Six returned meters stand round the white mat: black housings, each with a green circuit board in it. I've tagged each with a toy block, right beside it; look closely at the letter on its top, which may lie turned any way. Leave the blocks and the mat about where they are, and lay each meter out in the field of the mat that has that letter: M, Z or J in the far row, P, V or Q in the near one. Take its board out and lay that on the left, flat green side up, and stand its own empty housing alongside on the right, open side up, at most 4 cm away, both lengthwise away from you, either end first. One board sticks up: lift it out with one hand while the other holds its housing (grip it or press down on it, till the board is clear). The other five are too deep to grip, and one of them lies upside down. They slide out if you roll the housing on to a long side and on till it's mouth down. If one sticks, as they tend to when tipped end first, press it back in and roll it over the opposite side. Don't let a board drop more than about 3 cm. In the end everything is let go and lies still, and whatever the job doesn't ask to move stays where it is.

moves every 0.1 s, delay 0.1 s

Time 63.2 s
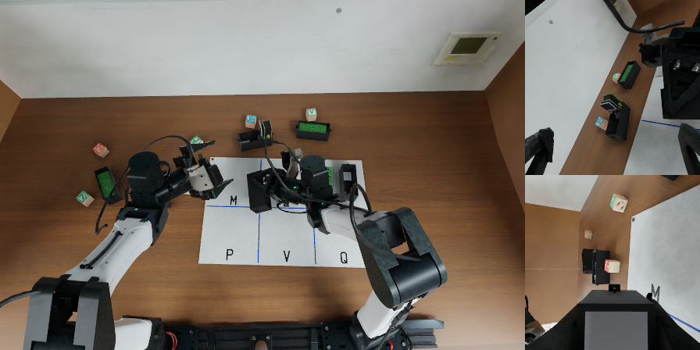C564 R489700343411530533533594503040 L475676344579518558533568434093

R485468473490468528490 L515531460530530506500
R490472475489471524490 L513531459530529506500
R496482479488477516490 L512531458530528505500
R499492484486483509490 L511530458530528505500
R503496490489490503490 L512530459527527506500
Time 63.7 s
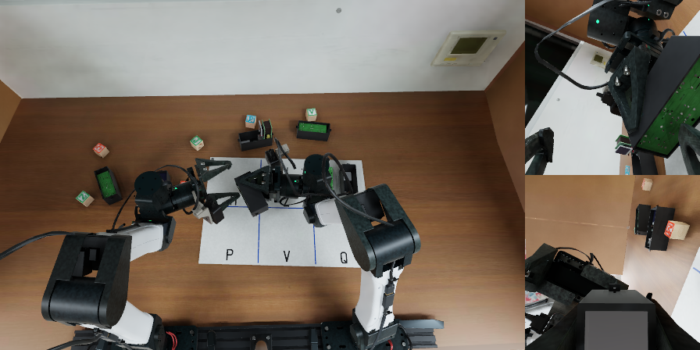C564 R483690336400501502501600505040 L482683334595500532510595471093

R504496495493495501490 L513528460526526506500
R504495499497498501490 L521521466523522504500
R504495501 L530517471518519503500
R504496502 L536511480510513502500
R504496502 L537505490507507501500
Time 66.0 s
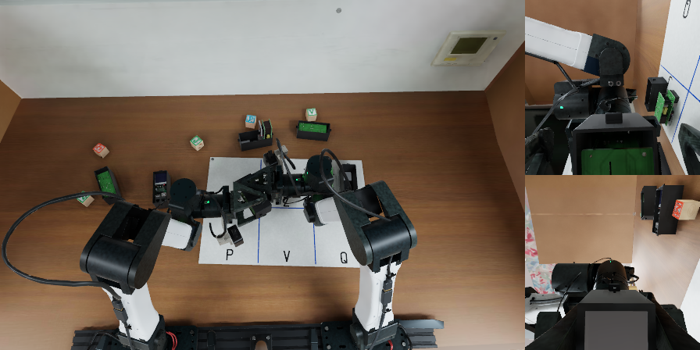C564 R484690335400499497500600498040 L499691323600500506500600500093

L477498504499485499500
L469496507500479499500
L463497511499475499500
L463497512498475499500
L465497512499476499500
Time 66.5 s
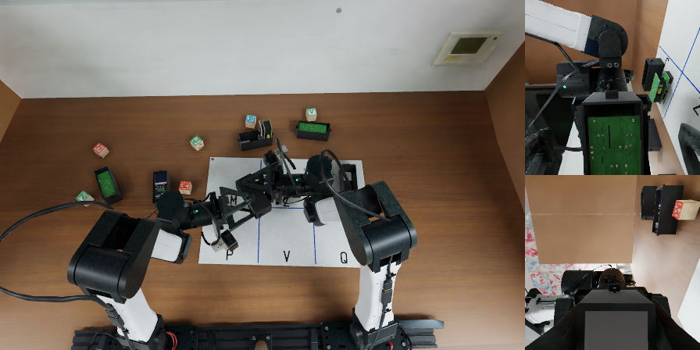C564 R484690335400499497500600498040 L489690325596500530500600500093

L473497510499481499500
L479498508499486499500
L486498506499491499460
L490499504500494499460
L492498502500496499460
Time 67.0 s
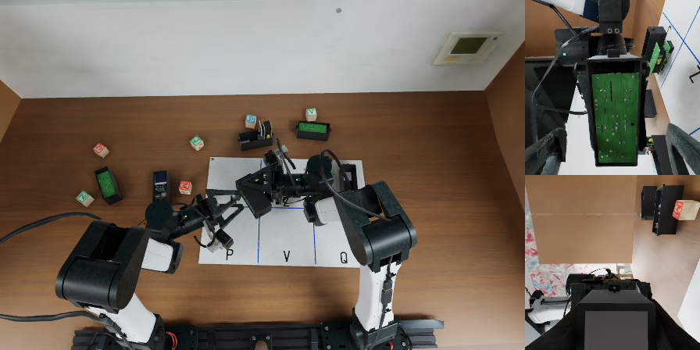C564 R484690335400499497499600498040 L484690327591500541500600500055

L493499500499497500460
L493500500499498500460
L493500500499498500476
L494501500499498500494
L494501500
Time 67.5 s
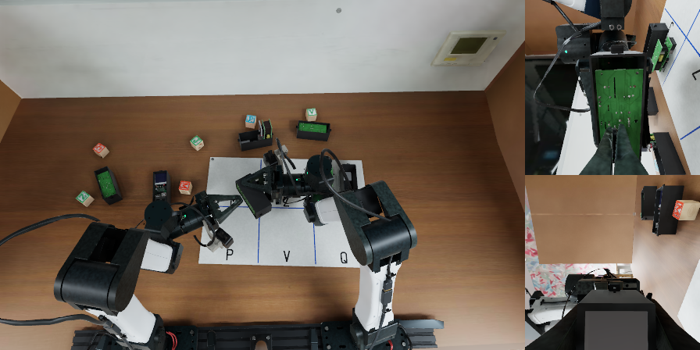C564 R484690335400499497499600498040 L484690327591500542500600500000

L494501499
L494501499
L496501501
L498500502
L503500505
L507500509
L511499511
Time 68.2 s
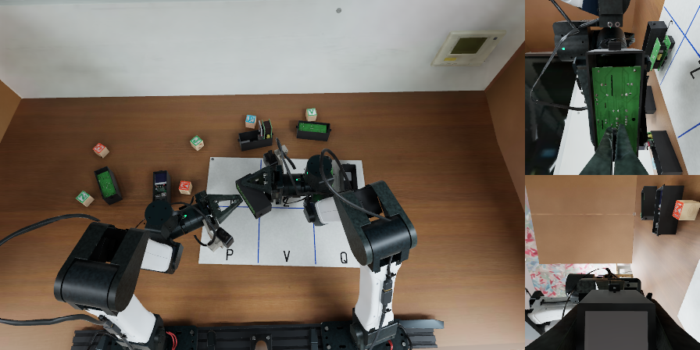C564 R484690335400499497499600498040 L485690328590500543500600500000

L512499513
L509502511
R498500499 L507503509
R498500498 L503503507
R498500498 L502503506
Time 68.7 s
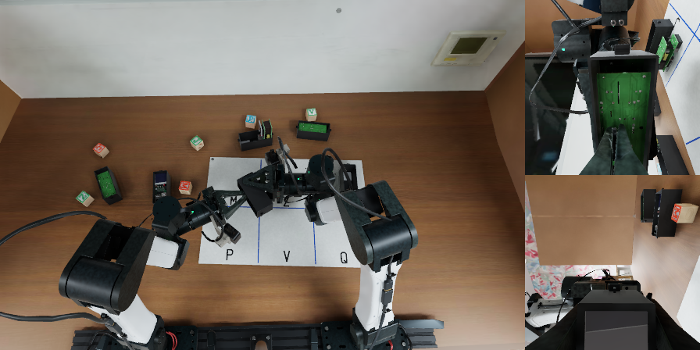C564 R485690336400499499499600498040 L488689330590500544500600501000

R497500498 L501503505
R497500497 L501503505
R497500497 L498503503
R497500497 L495503501
R497500497 L486504495
R497500497 L477504489
R498500497 L471504483
R498500498 L470499478
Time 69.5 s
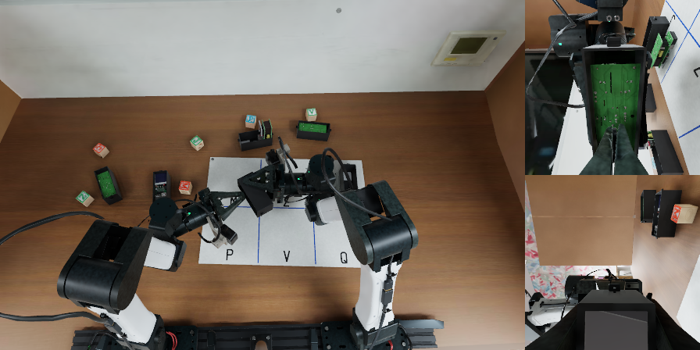C564 R485690336400499499499600498040 L483691329589501546500600498000

R498500498 L477498480501503499500
R498500498 L485498483501503499500
R499500498 L492500488500503499500
L495500491
L496499494
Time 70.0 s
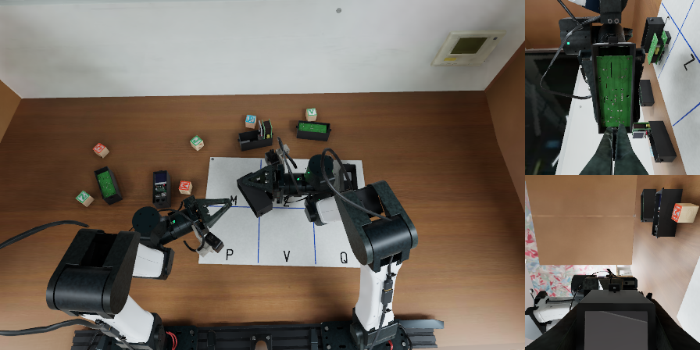C564 R485689336400499498499600498040 L477690325589500545500600500000

L497500494
L496500495
L496500495
L496500496
L496499496
L496500496
L496499496
L496499496
L496499496
L496499496
R498497500503501500490 L494499496497499498500
R497495501506502500490 L494498497495497497500
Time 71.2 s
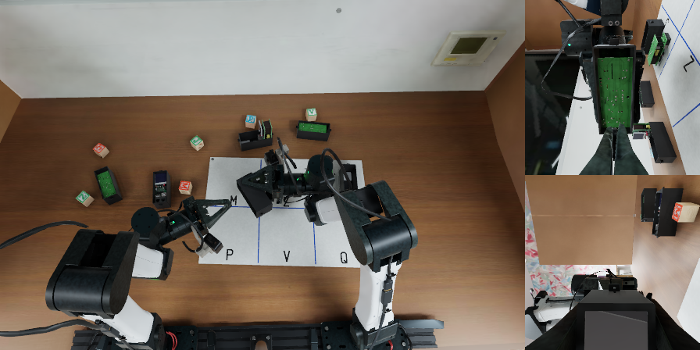C564 R484689335400499498499600499040 L476690324589500545501600499000

R492485504516506501490 L491497499488491494500
R489479507524510502490 L486496502482485490500
R486471510533516503490 L481495505475478487500
R486468512537519503490 L476496509470473484500
R488466513540522503490 L474493510469470483500
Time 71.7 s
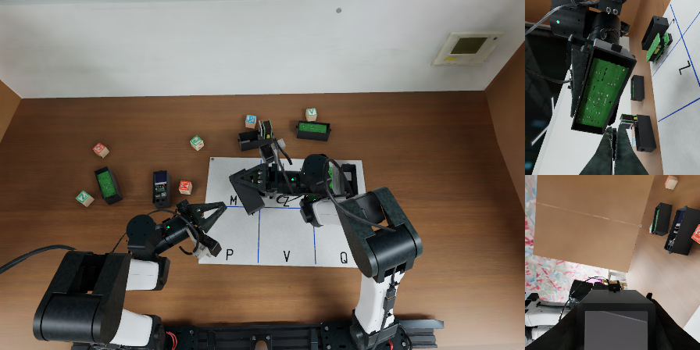C564 R479679335400495505497596528040 L472688323581504558512596476000

R490466513542524502490 L473493512469468482500
R493467512542526501490 L473492511470468482500
R495467511542526501490 L473492511471468482500
R498468510542527500490 L473489512472468482500
R501470509542528498490 L474481515474467482500
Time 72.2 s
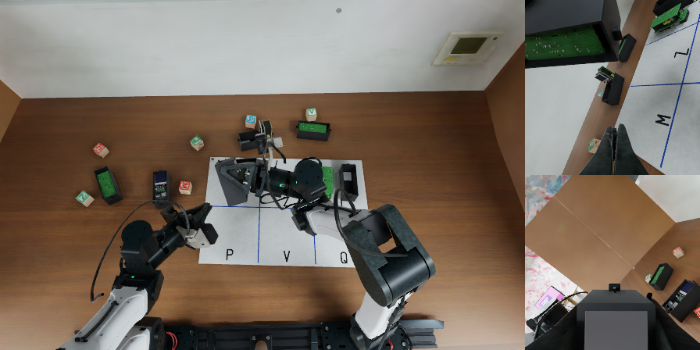C564 R473663336404484522506568573040 L463691323556526578543571445000

R503473507542529496490 L474476516476467482500
R505474505542529495490 L474475515476467482500
R506480503542529492490 L474476514476467482500
R507487502541529490490 L475477513476467482500
R507495501541528487490 L476478513476468483500
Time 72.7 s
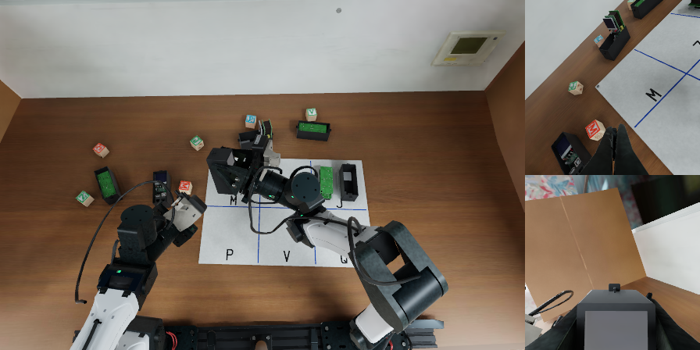C564 R472650333412472537534516593040 L452687324529556578579532448000

R507502500540527484490 L477481512475468483500
R506512498540525481490 L479482512478470484500
R505517496540523478490 L480482512481472485500
R503527495540520475490 L483485511487478489500
R502533493540517473490 L487487510492484492500
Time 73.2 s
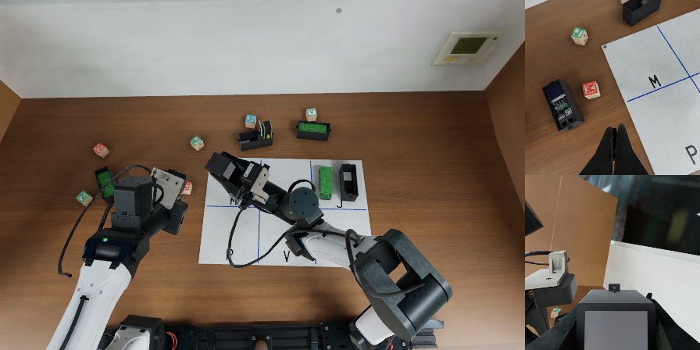C564 R473654329414473543551462577040 L446683325517576563595503470000

R501543490540513471490 L492490508497490496500
R500552488539509470490 L495492508499494498500
R499563485538504468490 L496493507500496500500
R498572481536500466490 L496494507
R501576475537495467490 L497493506
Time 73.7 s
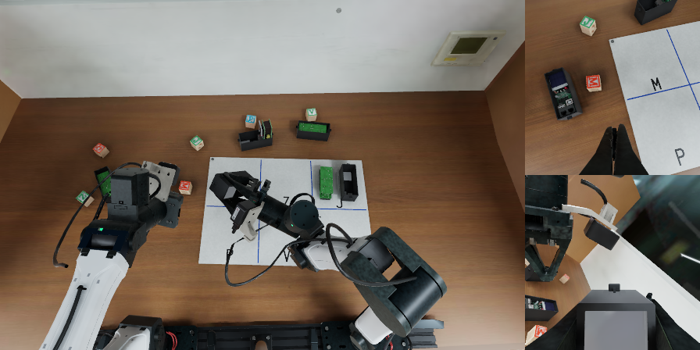C564 R473671322409486538532417546040 L446683326516577562597499476000

R505575471538492468490 L497493506
R507575470533489470490 L497493506
R509573471528488472490 L497493506
R509568479517489476490 L497493506
R508567486507492477490 L498493506
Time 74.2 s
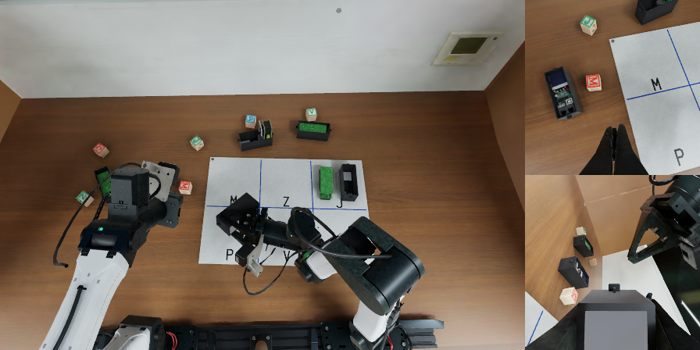C564 R474696310403509522495402518040 L446683326516577562597499477000

R507560493499495480490 L497493506
R507553497495497483490 L497493506
R506540500495499488490 L498493506
R504529503496499491490 L497493506
R503519505498500495490 L497493506
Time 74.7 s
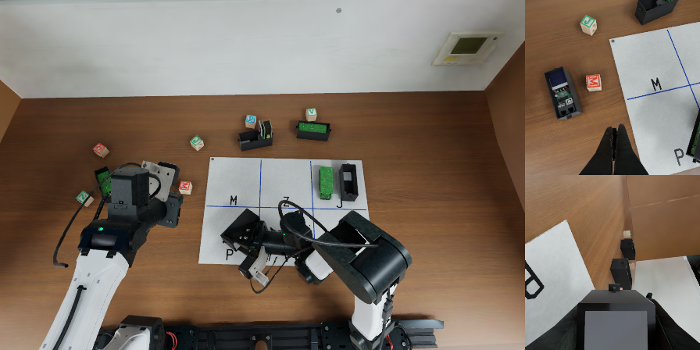C564 R475710308405527517477405523040 L446683326516577562597499477000

R502513506499500497490 L498493506
R503511505 L497493506
R503509505 L497493506
R503509505 L498493506
R503509505 L497493506
R503509505 L497493506
R503509505 L498493506
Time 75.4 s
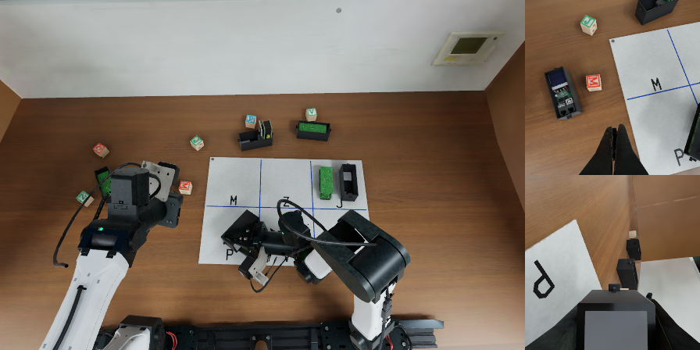C564 R475711308405528517477406523040 L446683326516577562597499477000

R502508504 L497493506
R501506501 L497493506
R500503500 L498493506
R500503500 L497493506
R500503500 L497493506
R501503500 L497493506
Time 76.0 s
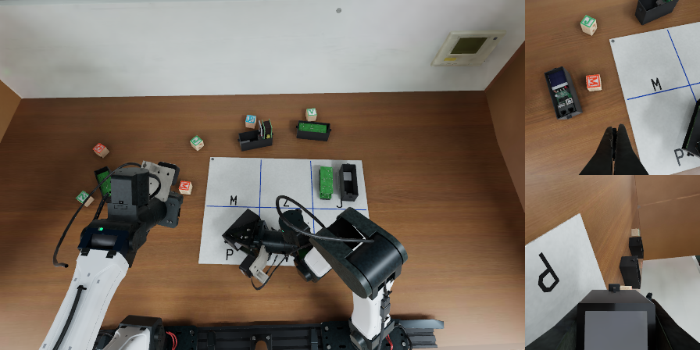C564 R476713309406529517476406524040 L446683326516577562597499477000

L497493506
L497493506
L498495505
L498498503
L499499502
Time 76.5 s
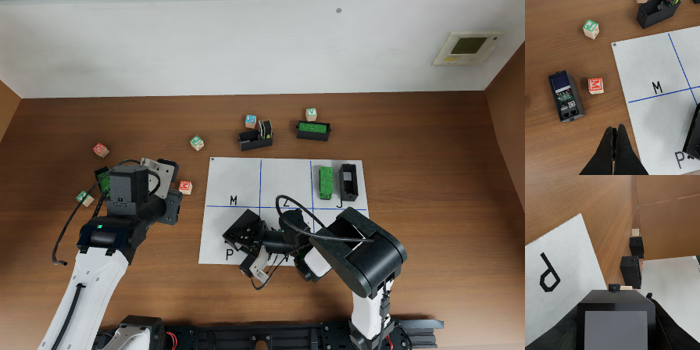C564 R476713309406529517475406524040 L445681327515576563597500477000

hold
hold
hold
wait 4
R499499501499500498490
R499498503498501497490
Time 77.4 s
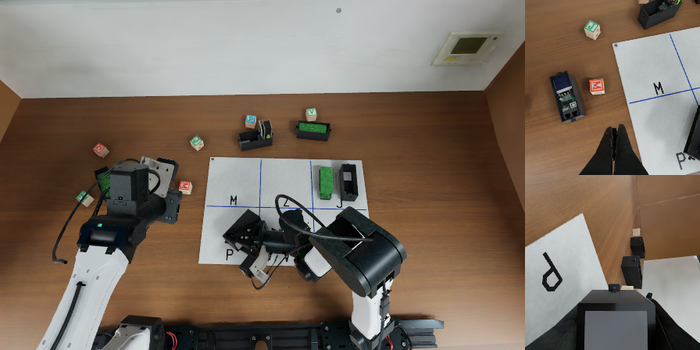C564 R476716308407532515472408527040 L445681327514576563597500478000

R497495506496501494490
R495489511495501492490
R492487514493501488490
R490488516491500484490
R488490515489500481490
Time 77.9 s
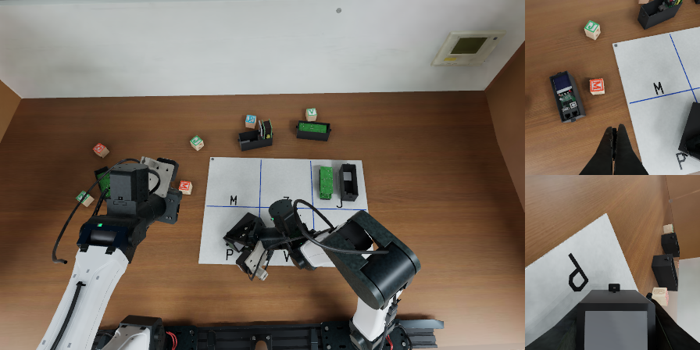C564 R476719309415553505455423546040 L445681327514576563597500478000

R486492514488500480490
R486492514487500478490
R485495512484499476490
R485497510483499475490
R485495510483499475490
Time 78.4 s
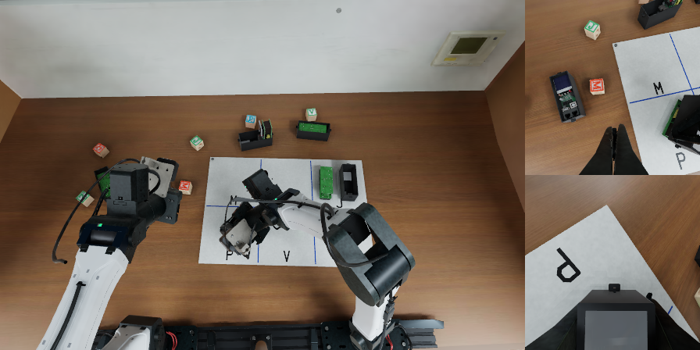C564 R473718314440578483434463565040 L445681327514576563597500478000

R487490508487499481490
R488485508492499487490
R496482501501500499490
R501482495509500508490
R509484486517500518490
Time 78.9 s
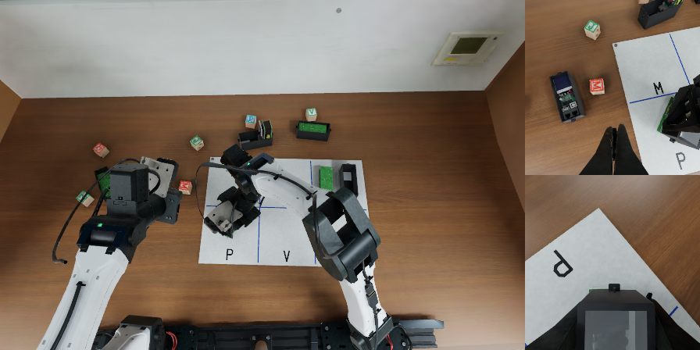C564 R471713317451583474429479568040 L445681327514577563597500478000

R514481482522499525490
R518482476523499527490
R521488474521499527490
R521494474517499523490
R520498475513499520490
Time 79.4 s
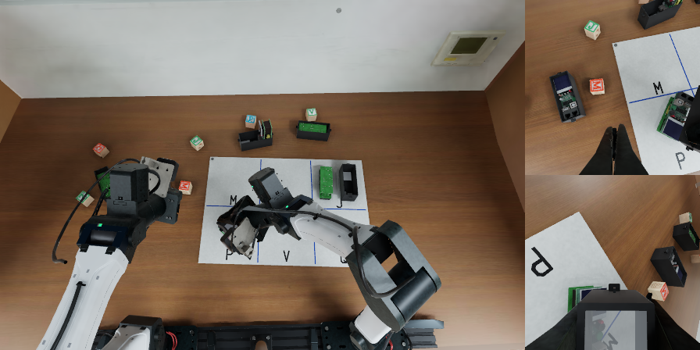C564 R475705313419558507451426545040 L445681327514577563597500478000

R515500479508499514490
R512501483503499509490
R507501487500500504490
R505500491
R504499493
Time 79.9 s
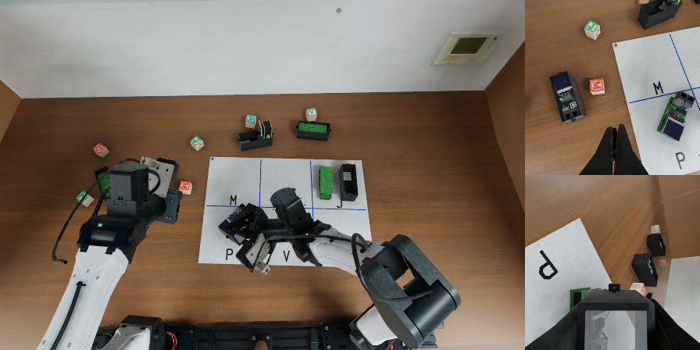C564 R478705310413549510458418539040 L445681327514577563597500478000

R503499493
R503500493
R504500493
R504500493
R504500493
R503500493
R503501493
R502500495
R502500495
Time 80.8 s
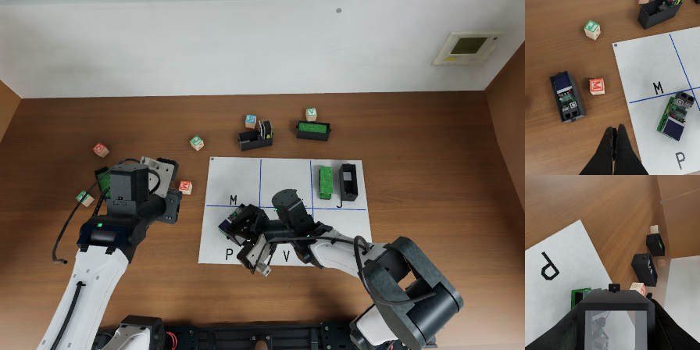C564 R478705309413549510459418539040 L445681327514577563597500478000

R502500495
R502500495
R502501495
R502501495
R501500497
R500499498
R500499497
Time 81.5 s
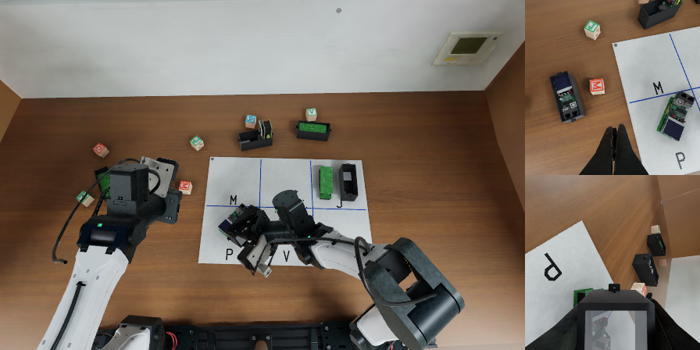C564 R478705309413549510459418540040 L445681327514577563597500478000

R500499498
R500499498
R500499498
R500499498
R500500498
R500500498
R500500497
R500500497
R500500498 L503501500499501497540
R500501498 L506502501497502494540
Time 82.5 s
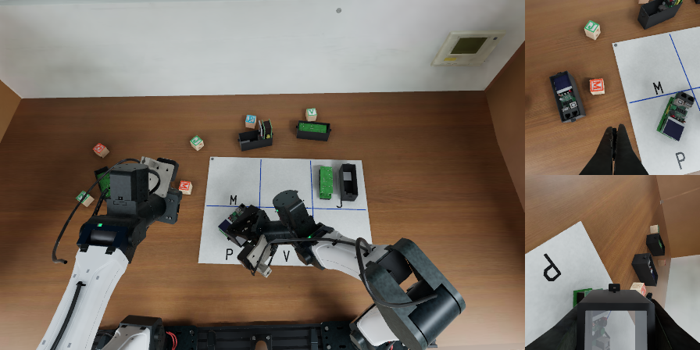C564 R478705309413548510459418540040 L445681327514577563597500478016

R500501498 L514505502493504484540
R500501498 L523506504490506476540
R500501498 L534507504487509466540
R500501498 L542506503485510459527
R501498500501498503490 L546505502483511455512
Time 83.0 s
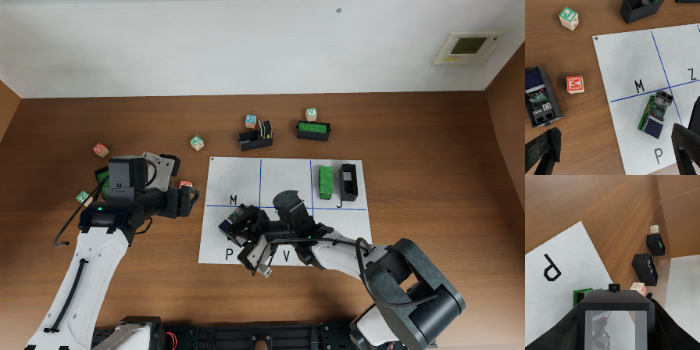C564 R478705308413548510459418540040 L453686330541578547591468474092

R502495503503497506490 L548502502482511453500
R505487510508493512490 L548499502483511452500
R509484515512490517490 L547496503483511451500
R511482518516486521490 L545493502483511451500
R512483514517482523490 L543492501482511452500
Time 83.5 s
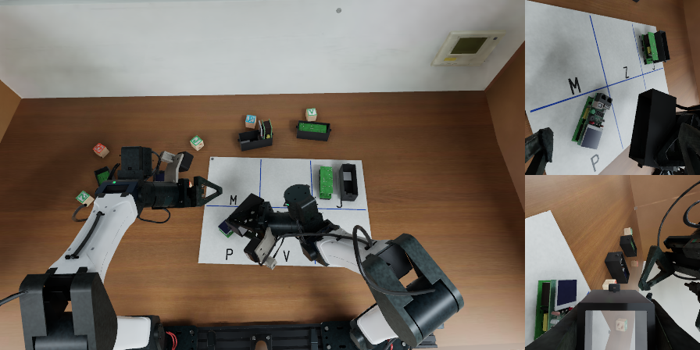C564 R480695316404526512477405522040 L467692332578557525562424478094

R511485510514482521490 L538490498483510457500
R510488507510482518490 L533490494483509461500
R505492505504486512490 L528492489483509468500
R503497505499490507490 L523499482479509474500
R501501504496494502490 L519503481479509478500
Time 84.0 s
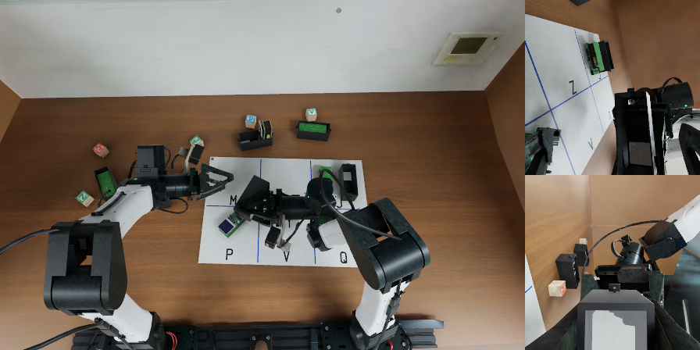C564 R484688319400499495501400498040 L478689338597519516522405479094

R500503506496498500490 L517505481480508481500
R499502508 L517507480477508483500
R499503509 L518511479472509485500
R499503510 L526515480467509489500
R499503510 L533518483464508492500
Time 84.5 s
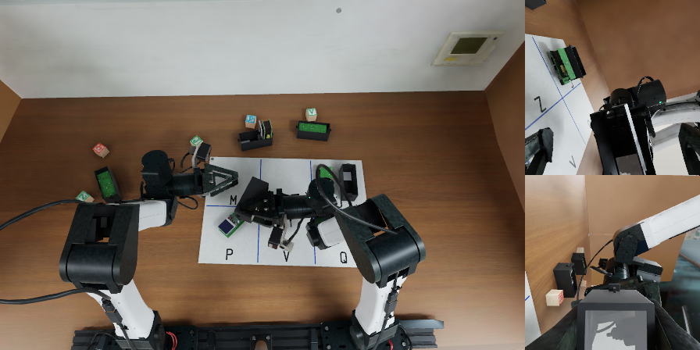C564 R484688318400499493501400500040 L484687338600501510503404474094

R499503510 L539515486469506495500
R499503511 L540512491476503498500
R499503510 L530509496483500499500
R499503510 L522505499491499500500
R499503510 L511505502494498500500
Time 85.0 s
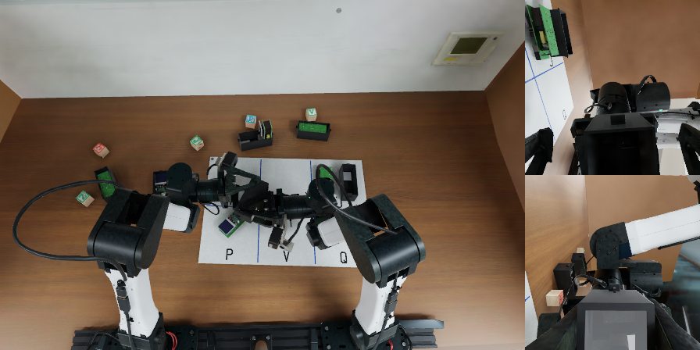C564 R484688318400499492501400500040 L497689334600499503499400497094

R499503511 L507504501496499500500
R499503511 L504504499497500500500
R500503509 L504504497
R500503508 L504504497
R500503508 L504504497
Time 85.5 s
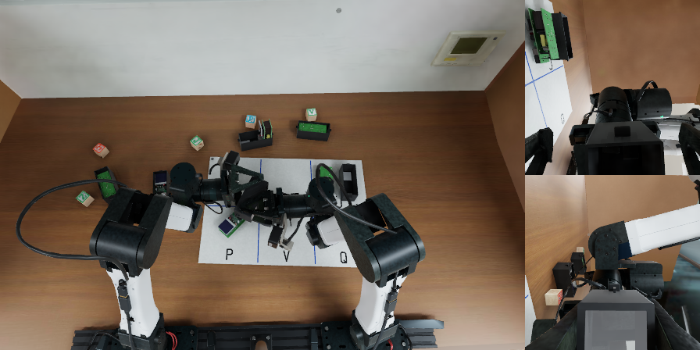C564 R484688319400499493501400499040 L498689335600499505499400497094

R499503508 L504504496
R500503508 L504505496497501500500
R500503508 L504505496497501500500
R499503508 L504505496497501500500
R499503508 L504504496
R500503508 L504504496
R499503508 L503503496
R499503508 L502503497
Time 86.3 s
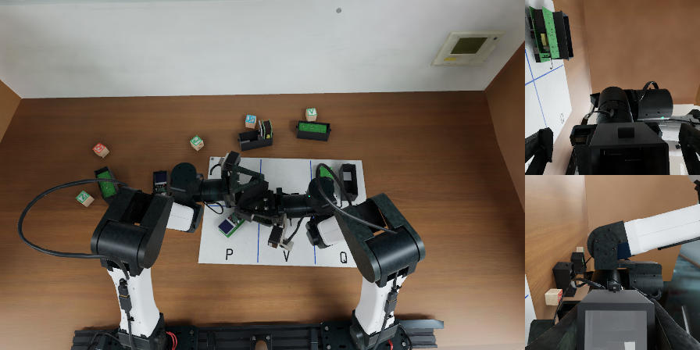C564 R484688319400499493501400499040 L498690335600499504499400499094

R499503508 L502503497
R499503508 L502503496
R499503508 L502502496
R500503506 L502502496
R500502505 L502502497
R500501503 L502502496
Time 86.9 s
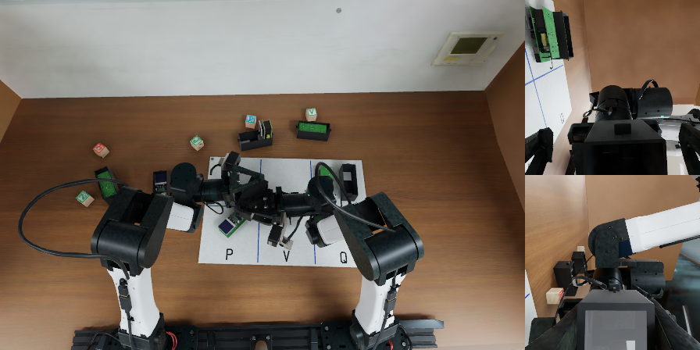C564 R484689320400499493501400500040 L498690335600499504499400499094

R500501503 L502502496
R500501503 L502502497
R500501503 L502502496
R500501503 L502502496
R500501503 L502502496
R500501502 L502502496
L502503496
L502503497
L501503497
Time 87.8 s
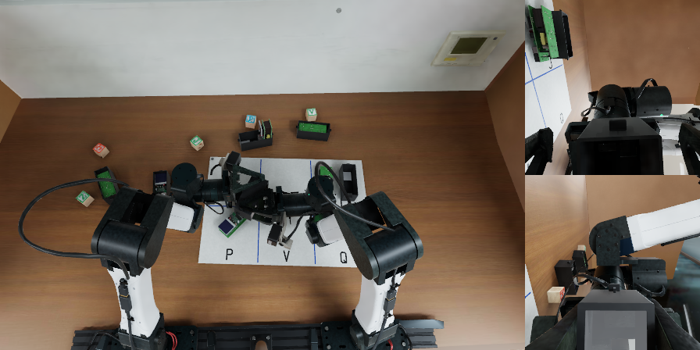C564 R484689320400499494501400500040 L499690335600499504499400499094

L500503498
L500503498
L500503498499500500460
L500503498499500500460
L500503498499500501460
L500504498498500501471
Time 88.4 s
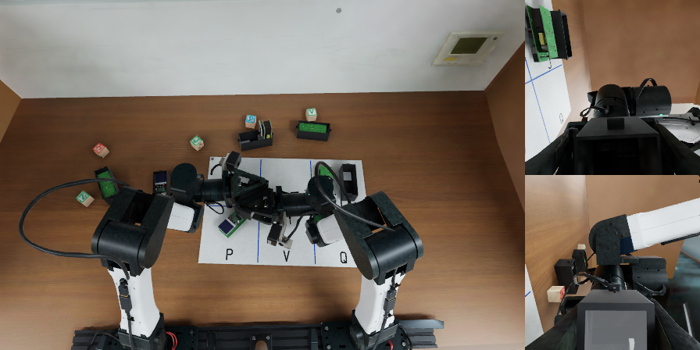C564 R484689320400499494501400500040 L499690335600499504499400499043

L500503498499500501482
L500502497500500500487
L500502497500500500487
L500503498499500500487
R501499500500500500540 L500503497
R502499500500500500540 L500503497
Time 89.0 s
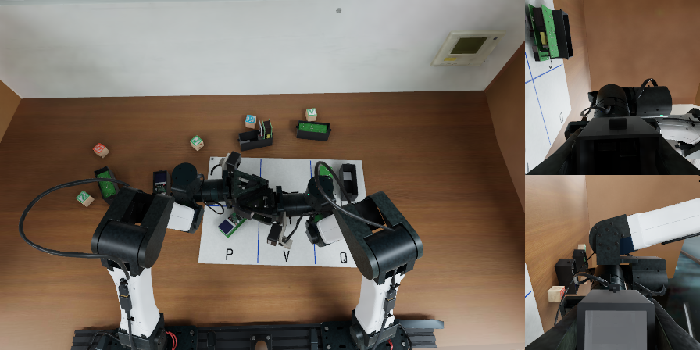C564 R484689320400499494501400501054 L499690335600499504499400499041

R506499500500500500525 L496503497
R511500500 L492503497
R523499501499500500500 L484504496499500502490
R532499501497500500500 L477505495500500503490
R533497504490502499500 L475503492504501505490
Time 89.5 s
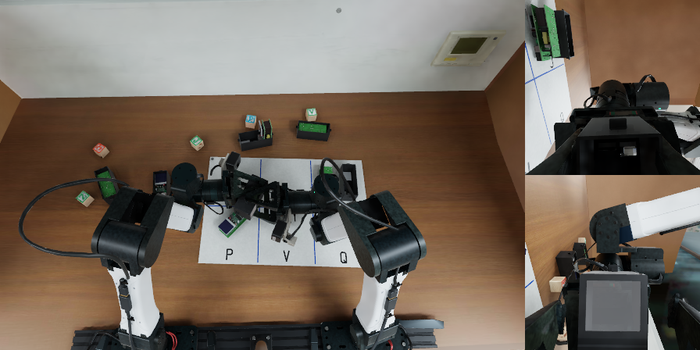C564 R492689325400499500501400502079 L495694335600502505502400507041

R529494506484504498500 L478495489510503506490
R519489513476509498500 L484489487517504507490
R511484519472514498500 L488486488524505508490
R507485524468518498500 L489484492531506510490
R508483531468522499500 L489482496536506511490
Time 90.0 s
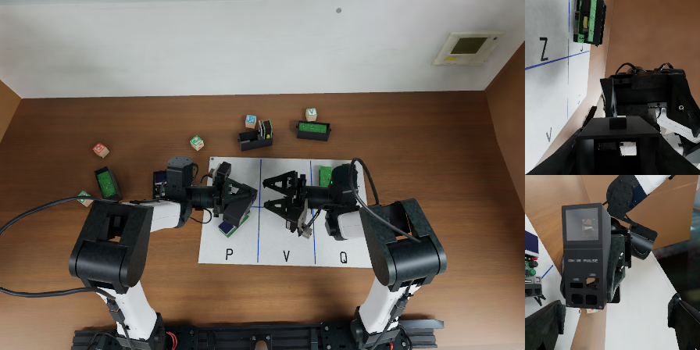C564 R498688332401507515500409541079 L491697329598518500518402514041

R511482534469525499500 L486484497542507516490
R513481534469526499500 L484489496543508521490
R516482531470527500500 L483493495546510527490
R518481529471528501500 L482496495546511531490
R522484524471529501500 L490499494543511535490
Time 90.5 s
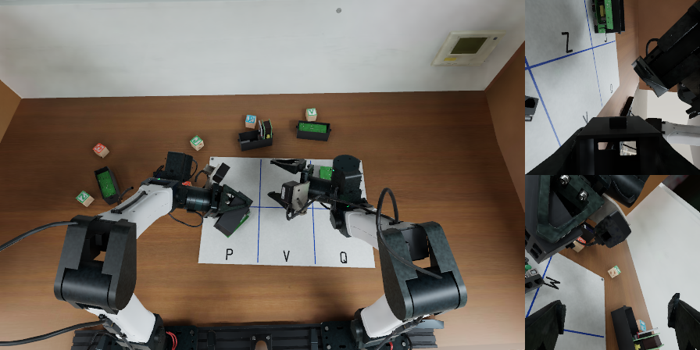C564 R503687341410522537514434574079 L486697324590544500543412480041

R525484521472530501500 L497502493540510537490
R528484517473531502500 L510505488535509539490
R530483514475532502500 L514511485531507540490
R533484508475534502500 L515517486527504540490
R535483505477535502500 L512519490526501540490
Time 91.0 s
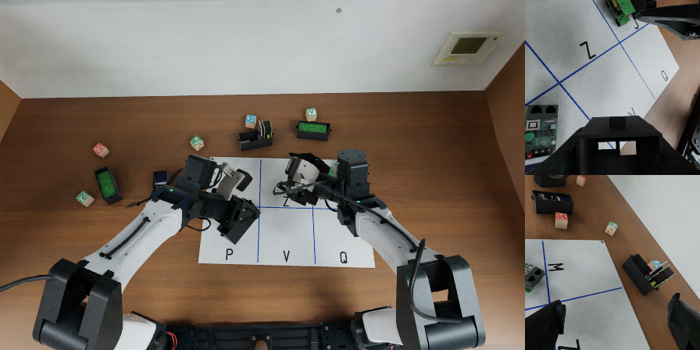C564 R515687344432548555549474583079 L495699318559579518568464436041

R538482500479536502500 L506525495523499534490
R540482496480537502500 L500529499520497528490
R543482489481538501500 L492536502513495519490
R545482485483539500500 L488544501507495514490
R544481483486538500500 L487539500502495509490
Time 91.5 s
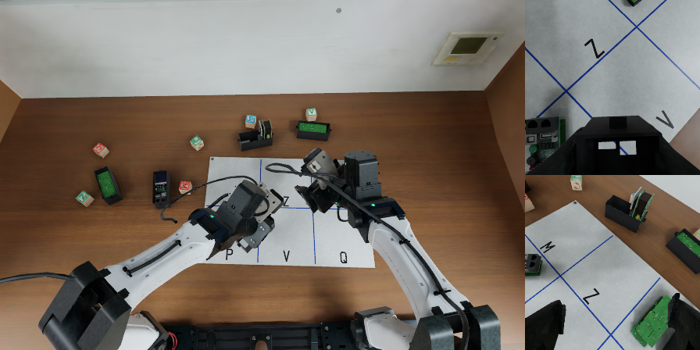C564 R530686336461571559582497558079 L498710317538585536572498430041

R542481483489536500500 L489530497499497506490
R533482489494528500500 L493517496499498503490
R523483494498520500500 L494510495
R513486499501512500500 L495508495
R507488501502506501500 L496507495
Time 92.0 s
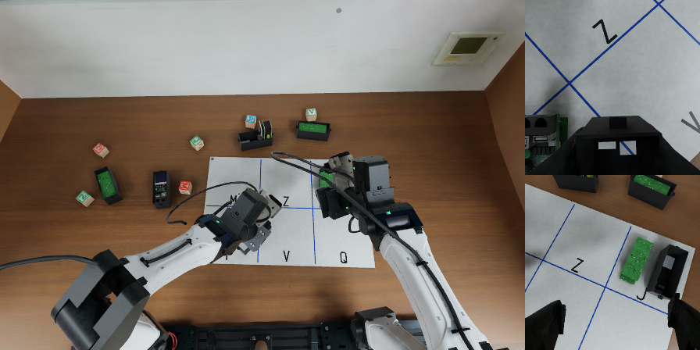C564 R540684331479578559595501532079 L497714318535586537573500431041

R503488502503503501500 L496507495
R501488501503501501500 L496507494
R500489501503500501500 L496507494
R499489501503500500500 L496505495
R499489501503500500500 L497504496
